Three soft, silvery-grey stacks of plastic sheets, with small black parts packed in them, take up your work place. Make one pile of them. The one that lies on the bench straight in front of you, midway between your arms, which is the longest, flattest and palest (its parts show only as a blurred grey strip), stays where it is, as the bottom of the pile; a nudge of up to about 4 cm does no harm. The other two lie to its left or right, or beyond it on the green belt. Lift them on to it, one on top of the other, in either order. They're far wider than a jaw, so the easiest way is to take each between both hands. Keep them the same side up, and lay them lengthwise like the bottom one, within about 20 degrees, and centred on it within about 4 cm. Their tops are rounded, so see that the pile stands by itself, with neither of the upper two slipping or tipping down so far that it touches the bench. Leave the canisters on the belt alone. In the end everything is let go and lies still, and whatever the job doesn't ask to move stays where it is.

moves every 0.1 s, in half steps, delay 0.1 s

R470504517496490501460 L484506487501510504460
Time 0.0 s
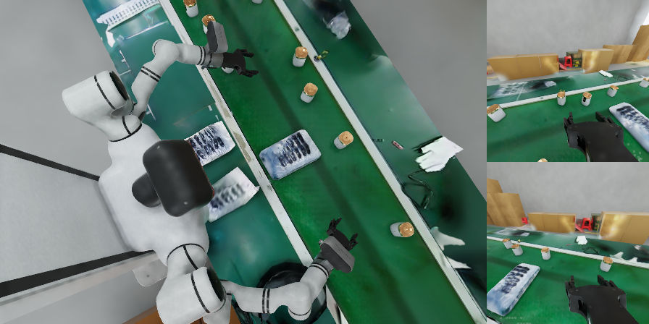C579 R583756244560558555569498427064e481717200 L509752387581556517521499402064e414717331

R441510534489480502460 L470512474504518509460
R408518550485470503470 L452518465507526516470
R392520558483466503490e465492467 L443520457509534518489e441476536
R385522560483464505500e469490460 L439520456509536518500e438472540
R389520551479464502500 L434522462509534518500
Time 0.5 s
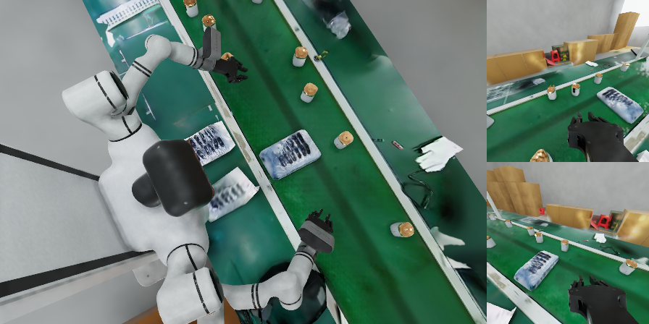C579 R563758257545565561584493446024e476717198 L500756378577564502498505400023e406714335

R389520553479464502500 L437522458509534518500
R387520561483464505500e495494483 L437522454509534520500
R388520559483464505500e508494479 L437522454507534520500
R391518553480462500500 L437520454507536518500
R392518558480464500500 L439520456509536518500
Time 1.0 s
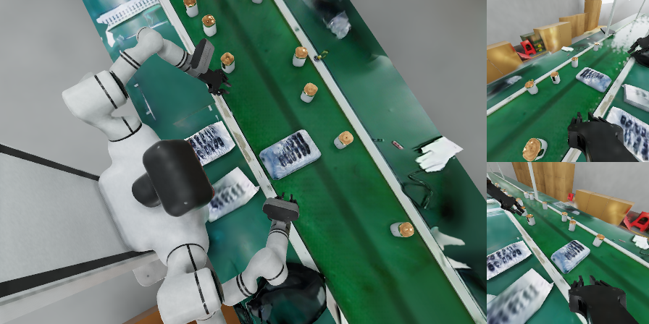C579 R533764272522577560597489478024e474716195 L485762366564576485466509406023e397709340

R391516565483464503500e537506519 L439520454509534518500
R391514565483462503500e553504524 L437522456509534518500
R394516558480460500500 L435524456509536520500
R396520560482464501500 L438526458509534520500
R397522563485464503500e545504567 L442530461509532518500
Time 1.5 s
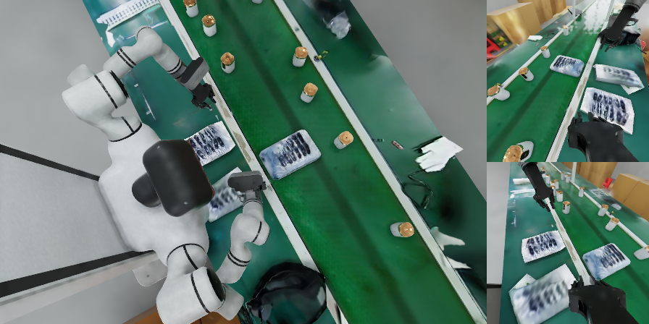C579 R504769287502587550599491513024e483718203 L469767353544586473437508423023e393705343

R406534556485468503500e548498560 L445540466507530516500
R416542550486468499500 L451548467508526514500
R417544552488470500500 L453552469508524514500
R417544552489472502500e579470577 L457552466506526513500
R433540543490476500500 L464544473504522511500
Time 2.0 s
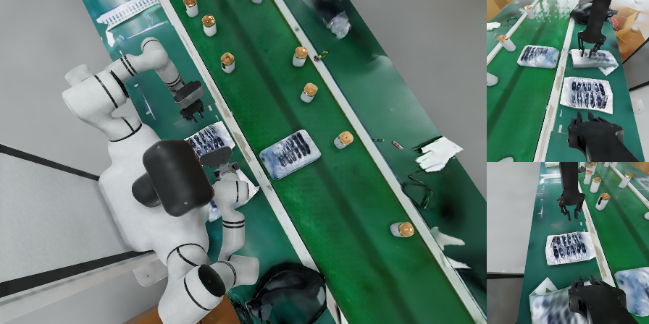C579 R480779301487592536592498539024e493716220 L456779344525592470418503442023e391705342

R452534532492478499500 L469538478504516509500
R472516519496486499500 L484520489503508505500
R490502508e519486520 L495508495
hold
hold
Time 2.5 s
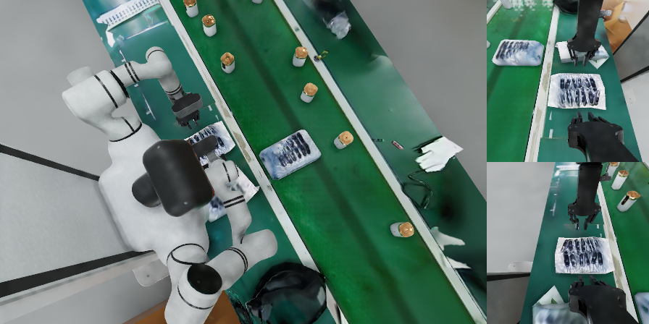C579 R471784306483594530586500550024e504710232 L451784341517594471413500451023e391706341

hold
hold
R504524499500504500500 L506526501500502500500
R505546497500508500500 L512550502500506500500
R503560496 L512562500
R498564502e507494507 L510564500
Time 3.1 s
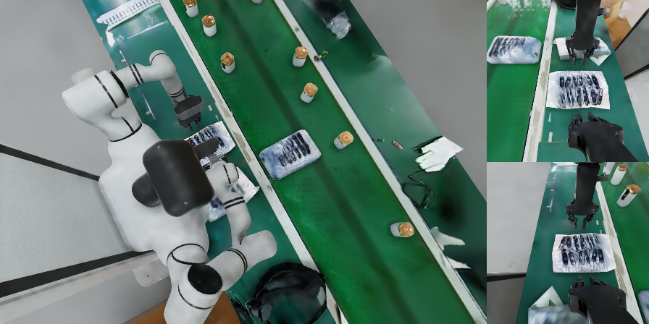C579 R472791305484594530588500548024e503710232 L452791341516594470412500453023e393707340

R498548502e510490512 L504550499
R502530502 L504532499
R500514502 L504514499
R498504502 L502504498
R495498503
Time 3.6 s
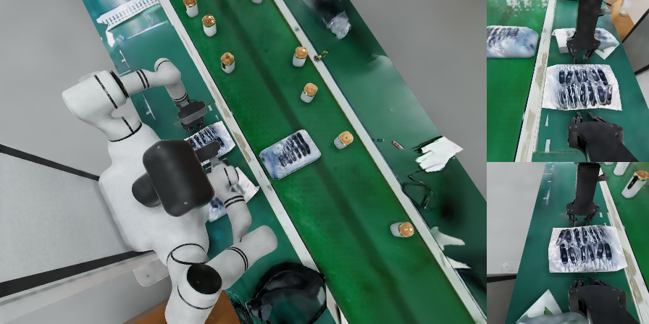C579 R472800305484594530588500547024e504709233 L453801341516594470412500453023e397709339

hold
hold
R494500509 L505500493
R491498517 L509498483
R489494525 L514496476
R487494526 L513496474
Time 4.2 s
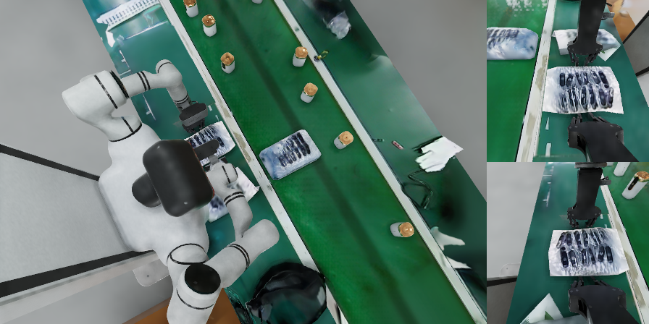C579 R471800307484594530588500547024e506707237 L454801339516594471412500453023e397710338

R489486525 L513490476
R487478526506498501500 L513482474
R484450521504500509500 L511454472489500502500
R482422521501498516500 L511428474486500508500
R486408524501500518500 L516414477486502510500
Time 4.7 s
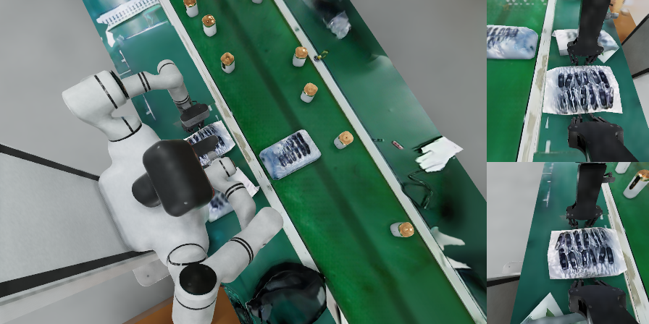C579 R471795307483595526588503547023e510701243 L453796339512595472412496452023e397710339

R486408522498500520500e540450517 L517412475484504509500
R486442522501500514500e526464515 L515446474487504504500
R490472523507500505500 L517476475491504496500
R486486522508500503500 L513490472492502497500
R486486522507500505500 L513490474492502497500
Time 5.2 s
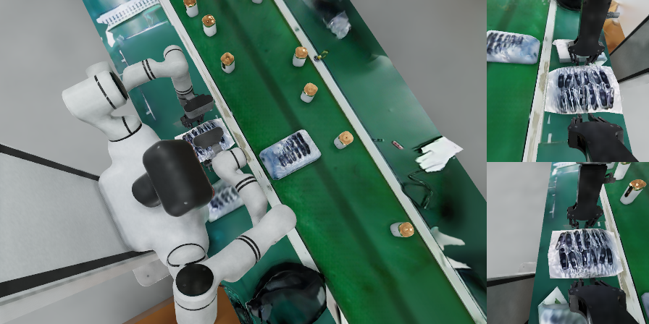C579 R471784307476595522588512547023e516694245 L454784339504595468413488452023e402708346

R486488524507500505500 L515492474492502497500
R486486524507500505500 L515492474493502495500
R486486524508502503500 L513492476493502495500
R484486523508502503500 L513492476493502495500
R484486523509500506500 L511492474492502497500
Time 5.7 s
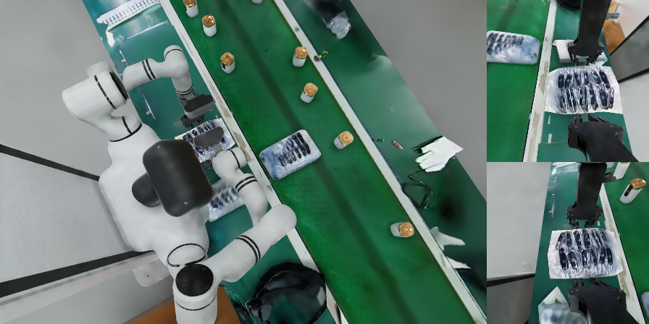C579 R471784307476595521588512546023e517694245 L454784339504595468413488452023e402708346

R484486523509498506500 L511492474492502497500
R484486523507500505500 L513492476492502497500
R486488524507500505500 L513492476492502497500
R486488524508500503500 L513492476492502497500
R484486523508502503500 L511492475492502497500
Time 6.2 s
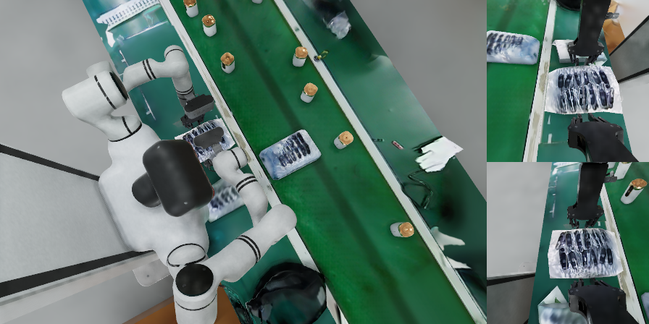C579 R471784307476595521587512547023e517693245 L454784339504595468413488453023e402708346

R484486523509500504500 L511492475492502497500
R491468504506500509500 L518474455490500500500
R501450484504500513500 L528456436487500502500
R518446457502502513500 L545450409487504502500
R523448439502500513500 L552452392487504502500
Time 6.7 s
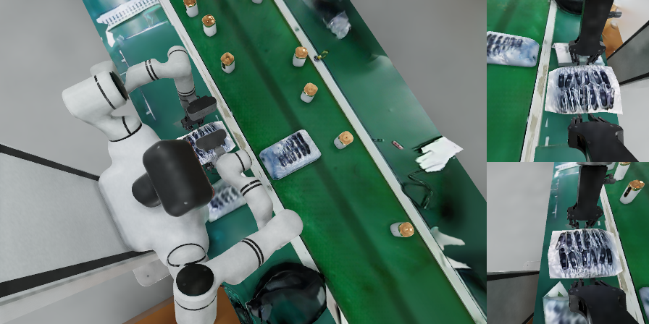C579 R473779302472594520587515547023e521692240 L455779333500594466414483451023e405709346

R532466426504502511500 L561466377488504498500
R535480421505502507500 L564482373491504494500
R535486417505502505500 L564488369491504494500
R535486419507502505500 L564488371493502495500e559514476
R531496428509504506500 L558494381493502493500e552506485
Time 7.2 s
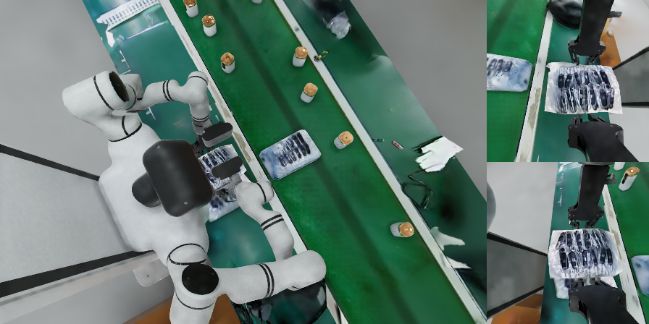C579 R484775277469594517585519548023e530688218 L466775308496593464415478452023e418715340

R527506440509504506500 L556502394494504491500
R513530472510504502500 L540522424494502489500
R501552496509504497500e470538466 L530538448494502487500e496500501
R491556519511502498500e464550485 L516546468496500489500e485494518
R485554528513502498500 L510544477498500489500
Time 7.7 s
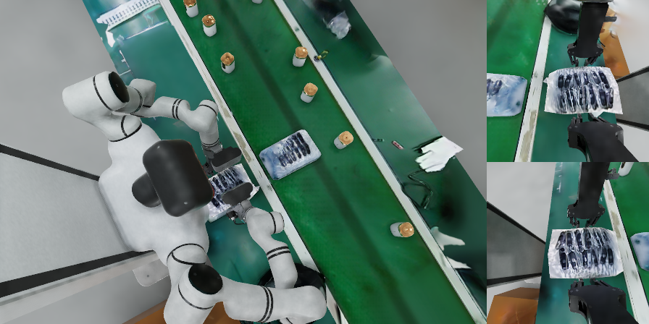C579 R490784262471594518586517548023e528688200 L473783293501594465414483452023e424716337

R486540530513502498500 L507532483497500491500
R489526526513502498500 L504524487495500493500e489494514
R495510515512500500500 L503512496495500493500e489488528
R500500502510500502500 L495502507495500495500
R506494491e487500469 L493494515
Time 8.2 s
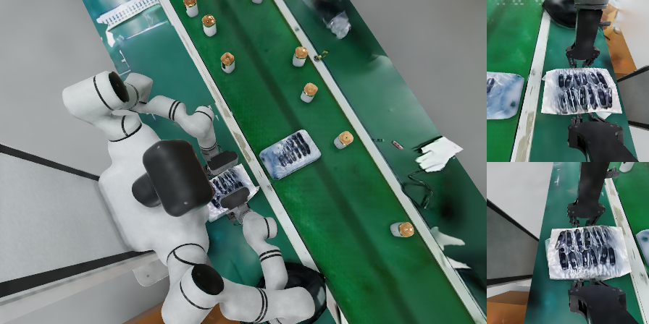C579 R490794263474594523587512549023e523694197 L473791293505594465412488453023e420714341

R510496479e487498469 L486494524
R506498481 L491498519
R504500491 L495500507
hold
hold
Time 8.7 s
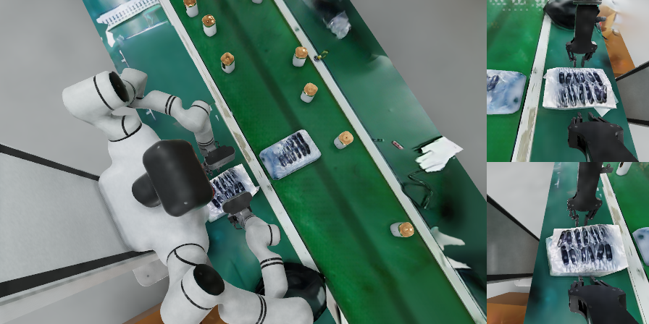C579 R492793260474593525587512549023e522693193 L472790296506593464412488453023e417713344

hold
R502470498497502504477 L497476504499498504477
R503438496497502508477 L497452506497498508477
R521424506497498504488 L516440515497502504488
R537426509 L528440523
R571452533504498489500 L566460540508500491500
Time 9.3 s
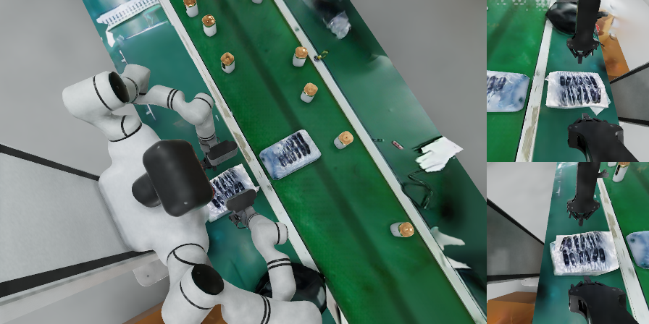C579 R494781261470592524587515548000e526688193 L473781298504593462413484453000e421712347

R595478548509500481500 L592482551511500482500
R611494561513500476500e507500520 L611496561514500476500
R612498565513500476500e504508523 L614500565514500476500
R610502565513500476500 L618500566515500474500
R611500569514498476500 L618498566515498474500
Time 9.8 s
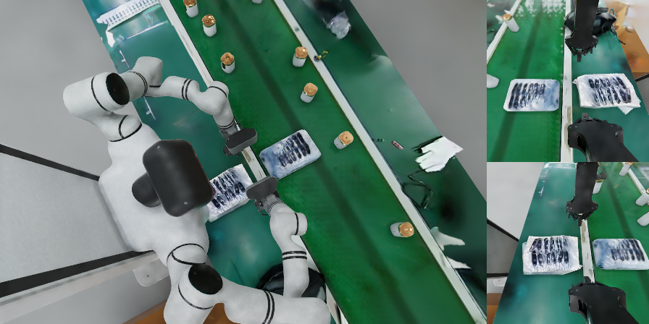C579 R519777274487594532587496548000e530684198 L498777311520594471412504452000e432708350

R611498571515498474500 L618498564515498474500
R611498571514500476500 L619500562515500474500
R604502568514498478500 L612502557514500476500
R598506563512500478500e492526541 L606504552512498478500
R574508552509500483500e489526537 L586506540509500481500
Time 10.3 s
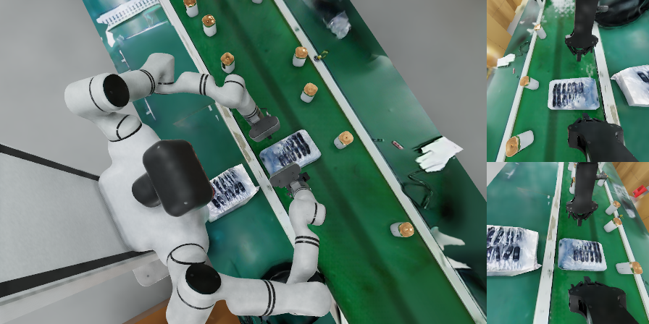C579 R549777291507590543583471547000e531685206 L527778328540590484416529454000e442705351

R553512542508500487500 L568506531507500485500
R526506525505500495500 L536504513503500492500
R504500511 L512500500
R497498506 L503500496
hold
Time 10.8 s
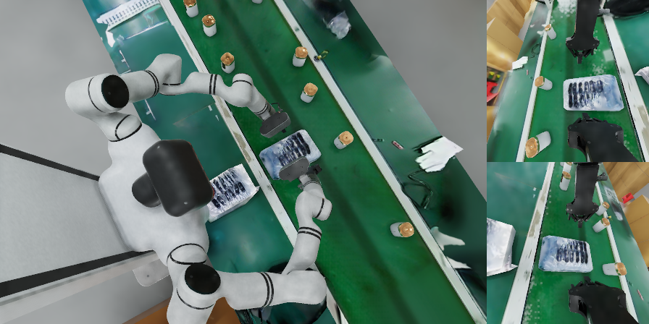C579 R558778297514587547581462546000e529689212 L538779333548587488419538455000e446704350

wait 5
R499522506 L499522506
R498544510 L500544512
R494568511 L497568508
R494582509 L498580500
R491578506 L497574493
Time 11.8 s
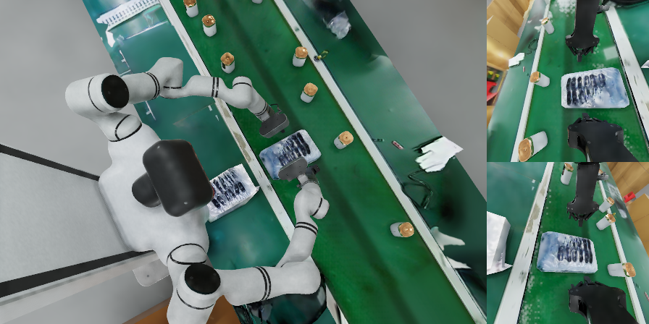C579 R559789298514587547580462547000e526694217 L538790336547587488419538456000e447705347

R491566506 L501562492
R492544509 L503542492
R493530507 L503526492
R497512508 L505510495
R497502504 L501504496e507494505
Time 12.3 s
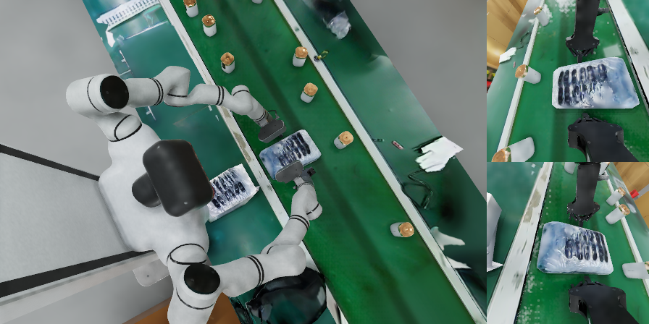C579 R558802299513587547580463546000e520700226 L537802335547587488419538455000e451706342

L502498498e504494509
L501498506
R505500497 L503496507
hold
hold
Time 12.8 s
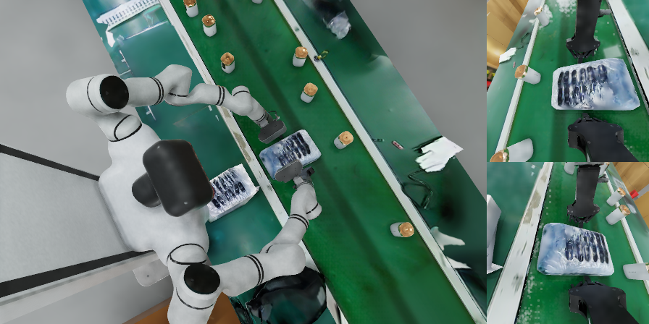C579 R558802299513587547580463546000e520700226 L538802334548587488419538455000e452706342

hold
hold
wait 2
R497500508 L506500491
R491500515 L511500484
R486496524 L513498474
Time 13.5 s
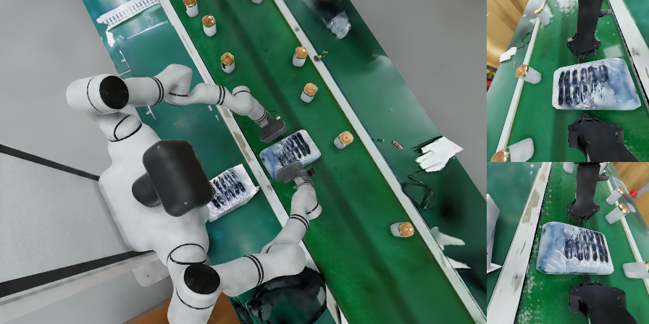C579 R558802299514587547581463545000e520700226 L538802334548587488419538455000e452705342

R483494527 L514498470
R487488524 L511492475
R485482526 L511486474
R485452526504498503500 L511456474496504501500e501486527
R485424526503498507500 L513426476493502503500e500476543
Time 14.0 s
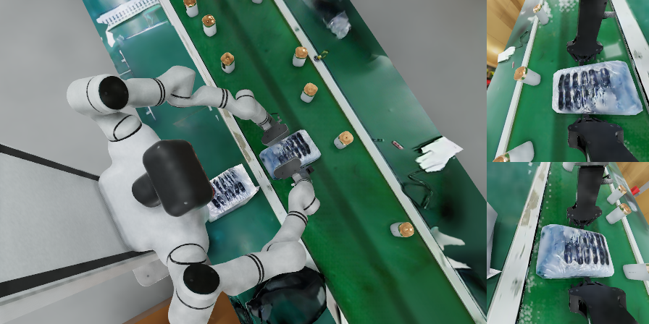C579 R557800301514588545582464545000e521698227 L539801332545589490419536455000e454704342

R489394525501496508500 L516390477491502504500
R490376523498496512500 L517372475489504506500
R491382525498494510500 L518382477489504504500
R489398525500496510500 L516400477489502504500
R487440524503498507500 L513440476492502501500
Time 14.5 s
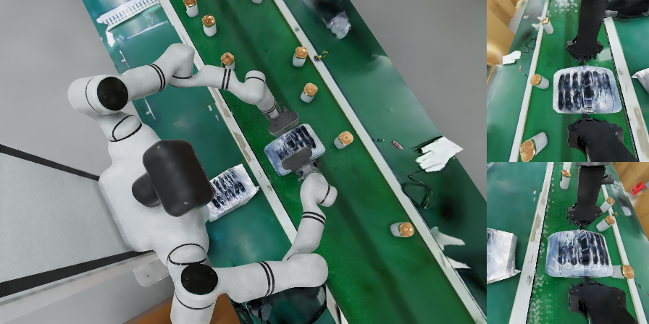C579 R557777301507591540584473547000e531686221 L539778333537592486416527453000e456696353

R487472524506498503500 L514472476494502497500
R482490521506498503500 L509490471492502497500
R484492521506498503500 L511490472492502497500
R484492521506498503500 L511490474492502497500
R484492521506498503500 L511490474494502497500
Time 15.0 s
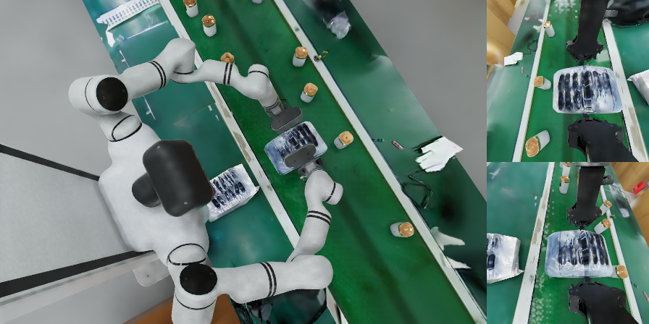C579 R557772301506592540584474547000e533683221 L539773333536592485416526453000e458693354

R484492521506498503500 L511490474494502497500
R484492521506498503500 L511490474495502495500
R484492521506498503500 L511492474495502495500
R484492521506498503500 L513492474495504495500
R484492521506498503500 L513490476494504497500
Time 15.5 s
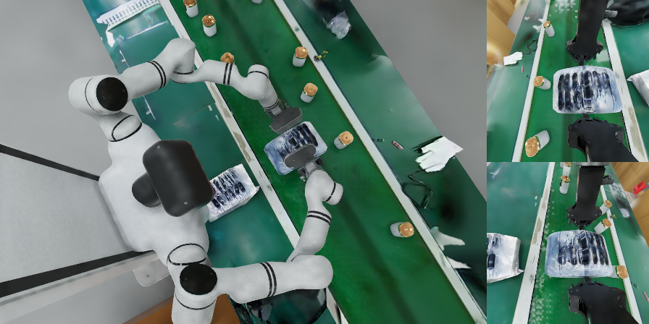C579 R557772301506592540584474547000e533683221 L539773333536592485416526453000e458693354

R484492521506498503500 L511490474492502497500
R484492521506498503500 L511490474492500497500
R484492521506498503500 L511490474493502495500
R484492521506498503500 L511490474495502495500
R484492521506500503500 L513490474495502495500
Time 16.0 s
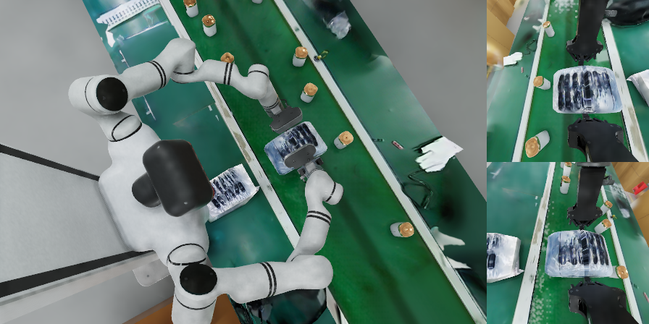C579 R557772301506592540584474548000e533683221 L539773333536592485415526453000e458693354

R484492521506500503500 L513490474494502497500
R484492521506498503500 L513490474494502497500
R484492521506498503500 L511490474492502497500
R484492521506498503500 L511492474493502495500
R486492522 L509492473492502497500
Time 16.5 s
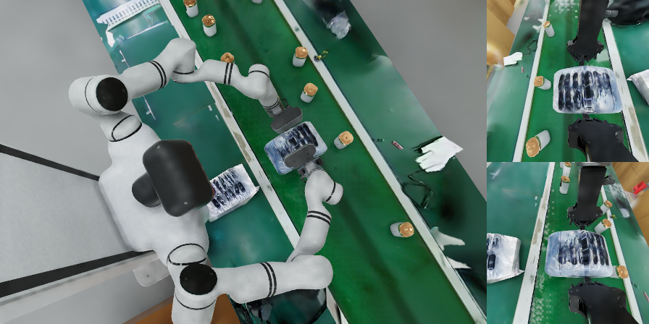C579 R557772301506592540584474547000e533683221 L539773333536592485415526453000e458693354

R486492522 L511492474494502497500
R484490521 L511490474494502497500
R484490523 L511492474494502497500
R484490523 L511492474495502495500
R465472512503498507500 L490472464492502499500
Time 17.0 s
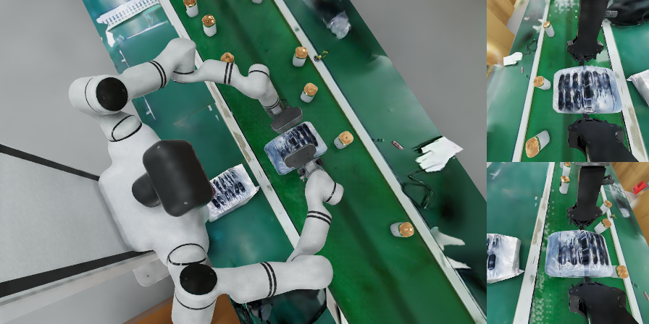C579 R557772301506592540584474547000e533682221 L539773333536592485415525453000e457693355

R445454500500498510500 L470454452489502504500
R421448486499496514500 L448448438486504508500
R405452473497498518500 L430450424484502511500
R391468464496498520500 L415468418483502513500
R383482462496498520500 L410482414483504513500
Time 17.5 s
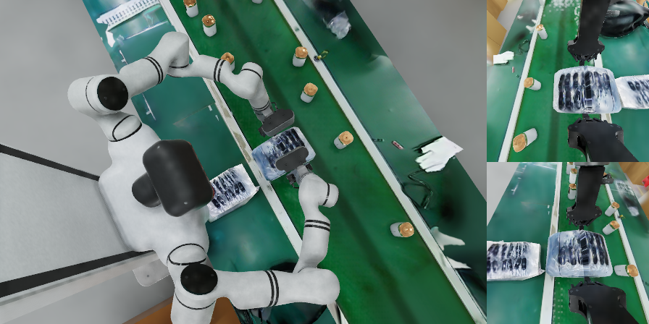C579 R543764293497594534587485547000e535679214 L525765324527594481414515451000e453692358

R379490460496498522500 L404490411481504515500
R390496447492498521500e488520465 L398496424485502518500
R399504431487500518500e486524465 L393506442490500521500
R394502436489498518500 L395504438488502520500e466534484
R393502438490498521500 L395502438488502520500e465536481
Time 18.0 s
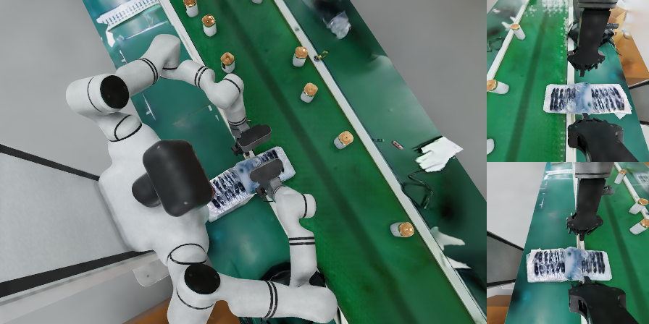C579 R514762280480594529588504548000e533681205 L500763306513594469412496452000e446697359

R398502437488500520500 L394502436489500518500
R414516446491500515500 L412512445491502515500
R431530457494498509500 L431522457494500511500
R460556476497500504500 L464542477498498502500
R481574494502500498500e462554487 L486556487
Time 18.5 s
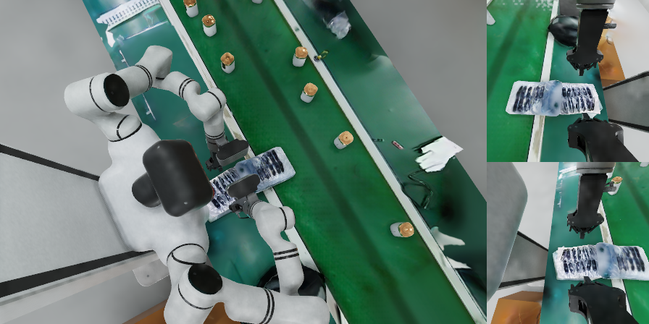C579 R493767267468592522586518548000e529686198 L478766293501593462413482453000e437704355

R496578501503500494500e459552489 L500558498503498494500
R492572501503500496500 L503554496503500494500
R496554501505500495500 L500544498501500494500
R498542498503502494500 L500534502501498494500
R504524489 L492520513
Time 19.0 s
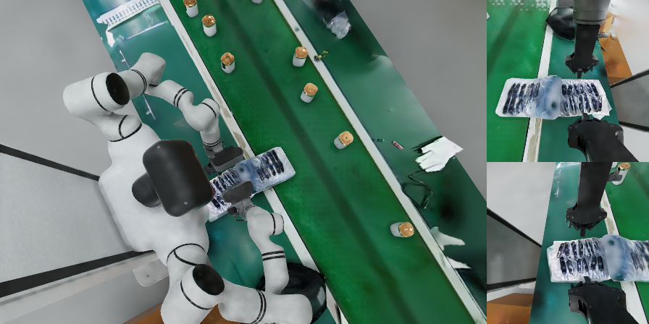C579 R492784267473593524587513548000e521695196 L477779293505593464413486453000e430707353

R510514479 L487512524
R515504472 L484504530
R516500470 L487500528
R509498483 L493500517
R503498494 L499500506
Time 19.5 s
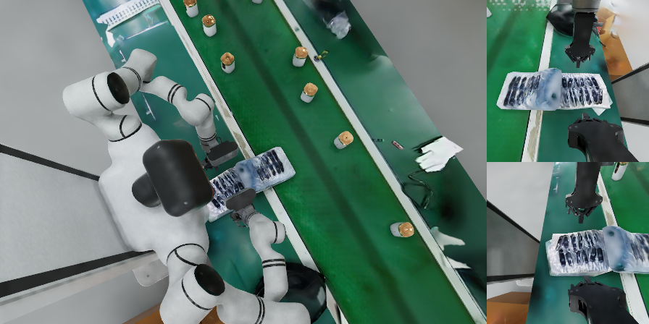C579 R494786261474593524587512548000e520695191 L474781298506593464413487453000e425706355

hold
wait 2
R519496506502500500522 L518504513500500498522
R541494511502500500522 L535508529500502500522
R567496520500504498518 L557516547502502500518
R574498530 L570520551
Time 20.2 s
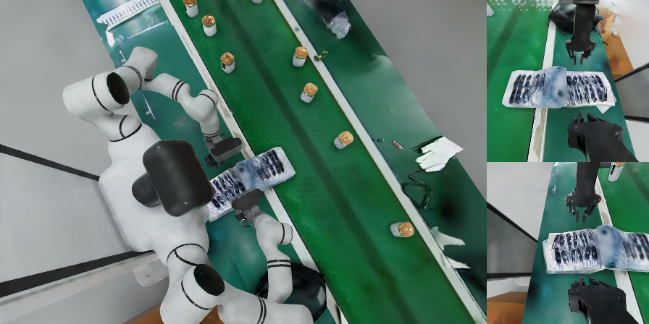C579 R500785263473593525587512547021e522693192 L478782302506593464412487454020e428705356

R580506539 L580522549500502500500
R577510547500504500500 L586522540
R567516547 L584522532500502498500
R559520545 L577522524
R545526541 L564528516
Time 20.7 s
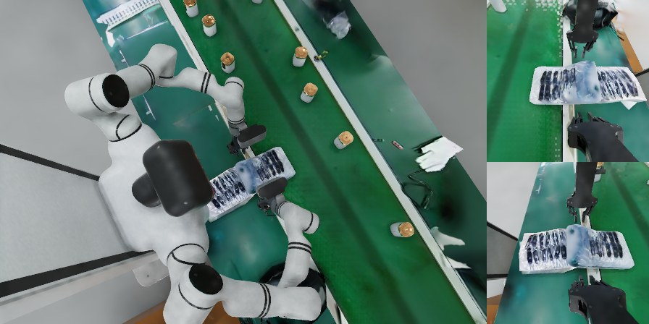C579 R520788272475593526589511545022e526692204 L498789315505594465411488455022e443702355

R536528539 L555530508498502500500
R523528531 L540528501
R517524528 L535522500
R507512518 L519512497
R498502510 L507502495
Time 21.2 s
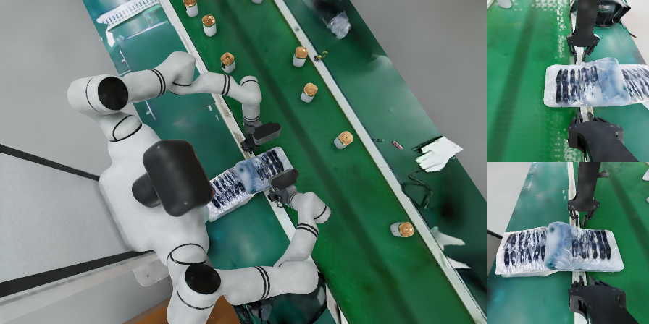C579 R529795279475593526589511545022e526694216 L509796318505593465411488456022e456700348

R497500504 L501500494
hold
hold
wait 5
R498506502 L501508496
R497514504 L503516492
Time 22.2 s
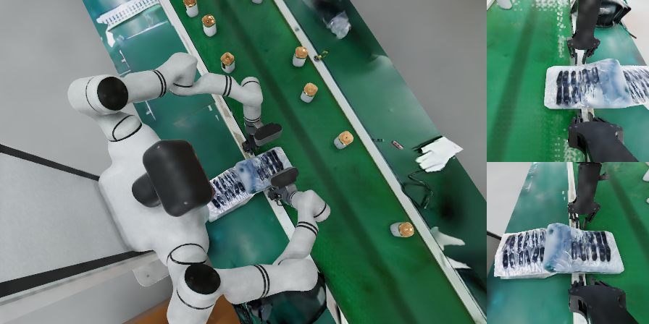C579 R528795280475593526589512545022e526695218 L510796317505593464411488456022e457699347

R494516511 L508514481
R491512519 L513510474
R487502524 L513502474
R487496524 L513496474
R487492526 L513490472
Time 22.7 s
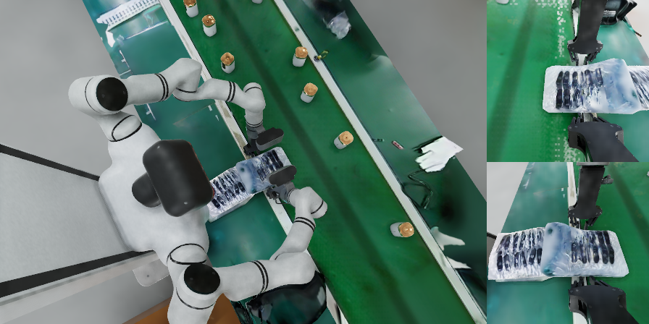C579 R528798281475594524589512545022e525696221 L511799315504594466411488456022e460700344

R485490526 L511488472
R487478526506502503500 L513476472494500497500
R487464526506502503500 L515464472492500497500
R493444529506500503500 L519442475492500497500
R493430529508500503500 L518428477492500497500e497476536
